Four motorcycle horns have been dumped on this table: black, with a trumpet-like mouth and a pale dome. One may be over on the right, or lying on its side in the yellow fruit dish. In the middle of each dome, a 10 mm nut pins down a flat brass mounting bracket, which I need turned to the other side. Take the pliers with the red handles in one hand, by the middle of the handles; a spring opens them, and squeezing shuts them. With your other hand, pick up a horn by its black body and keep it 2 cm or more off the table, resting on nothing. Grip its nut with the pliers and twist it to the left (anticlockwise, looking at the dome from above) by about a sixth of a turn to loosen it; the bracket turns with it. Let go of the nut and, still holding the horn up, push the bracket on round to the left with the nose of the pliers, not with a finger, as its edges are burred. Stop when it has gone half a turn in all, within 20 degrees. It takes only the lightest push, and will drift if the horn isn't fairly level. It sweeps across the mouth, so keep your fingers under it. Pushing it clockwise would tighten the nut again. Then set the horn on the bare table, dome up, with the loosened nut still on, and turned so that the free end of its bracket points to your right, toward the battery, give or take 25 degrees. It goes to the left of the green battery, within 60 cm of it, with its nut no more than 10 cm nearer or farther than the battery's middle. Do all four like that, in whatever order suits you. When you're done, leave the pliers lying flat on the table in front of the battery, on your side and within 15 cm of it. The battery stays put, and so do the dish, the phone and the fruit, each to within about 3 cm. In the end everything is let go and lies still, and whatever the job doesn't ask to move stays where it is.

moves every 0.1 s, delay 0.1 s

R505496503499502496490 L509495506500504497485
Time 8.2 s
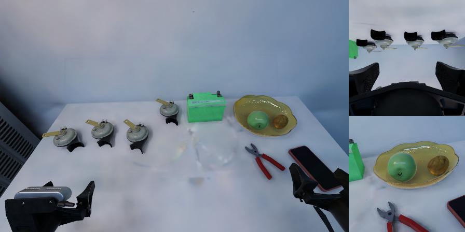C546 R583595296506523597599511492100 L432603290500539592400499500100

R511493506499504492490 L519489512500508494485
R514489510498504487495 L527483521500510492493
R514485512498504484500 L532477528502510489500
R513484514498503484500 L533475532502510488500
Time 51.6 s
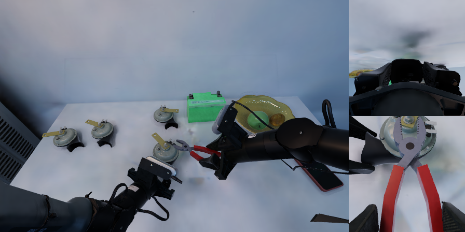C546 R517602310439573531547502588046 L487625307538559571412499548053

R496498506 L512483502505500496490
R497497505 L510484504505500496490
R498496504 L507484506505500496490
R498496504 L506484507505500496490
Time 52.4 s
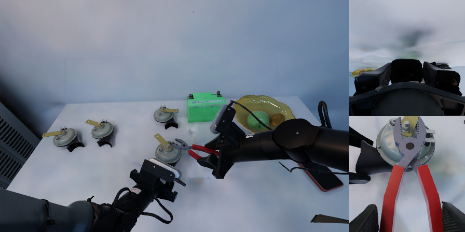C546 R516602311439572532548501588046 L490624306539558571412500548053

R499498502 L503492505503500498490
L501495503
L500498502
hold
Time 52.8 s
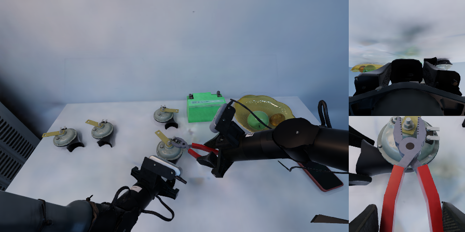C546 R516602311439572533548500588046 L491621307540555573412500548053

hold
hold
hold
R500504500500499499504
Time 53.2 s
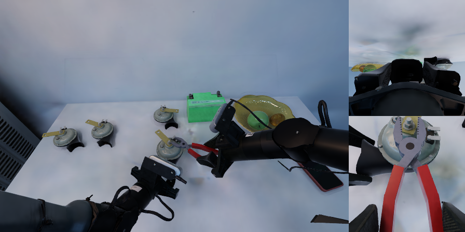C546 R515602311439572533548500588046 L491621307541555573413500548053

R499508501
R496511503
R494511504
R494510503
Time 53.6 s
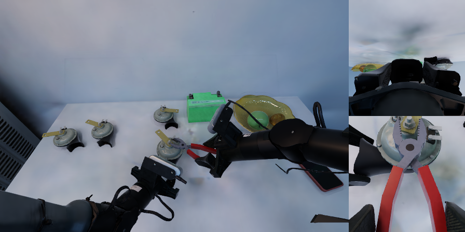C546 R514604312439572533547500588051 L491621307541555573413500549053

R496506502
R496503502
R494501503
R493501504
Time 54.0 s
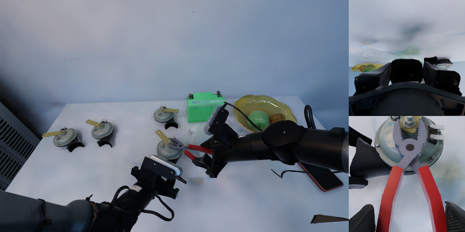C546 R513606313439572533547500588051 L491621307541555573413500549053

R493501504
R495501503
R497501501
hold
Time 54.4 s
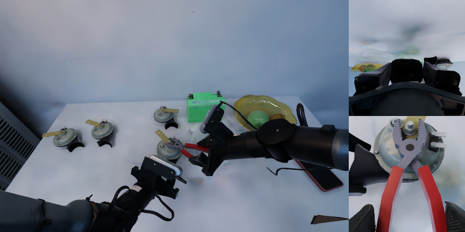C546 R511606314439572533547499588051 L491621307541555573413500549053

hold
hold
hold
R500500500499501501460
R501499501499501501461
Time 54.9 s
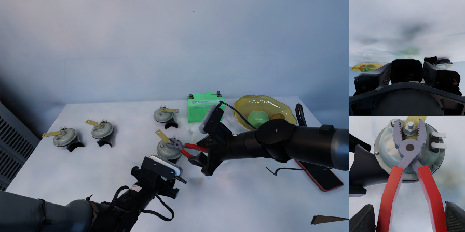C546 R510606314439572533547499588045 L491621307541555573413500549053

R502499503500497501473 L498500500500505500490
R502499504500493500474 L496500500500509500490
R504500507500487500474 L492501499499516500490
R505501508500482500475 L490502497498522500490
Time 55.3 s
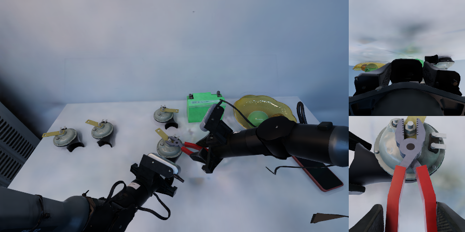C546 R511606316438571532545500589038 L490620309545553572415500553053

R505501508500479500490 L489503496498525500490
R505501507501478500490 L490504496498526500490
R504501503501484500490 L494503494498518501490
R503500502501486500490 L496502495498516500490
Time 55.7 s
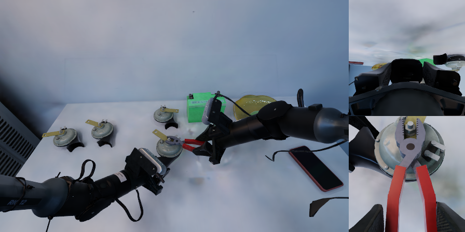C546 R512606320432571519528501596038 L486621310562554558431501572053

R503499504501487500490 L496502499499515500490
R502498506501486500490 L496501501499516500490
R502499505501486500490 L497501500499516500490
R502499504500486500490 L497501500499516500490
